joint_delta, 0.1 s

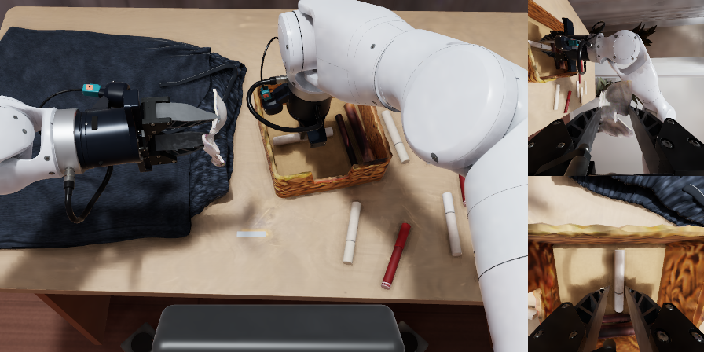R joints 1 -91 -56 -43 57 14 50, 543 -54 39, 10 2 -100, 98 19 10, 22. L joints -7 -26 41 -98 -145 39 -42, 390 74 270, 13 -99 -9, 1 -9 100, 39. Camera 8 3 851, 48 1 -88, 0 -100 -1

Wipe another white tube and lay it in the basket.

R586539499392480467501506 L500500500500500500500461
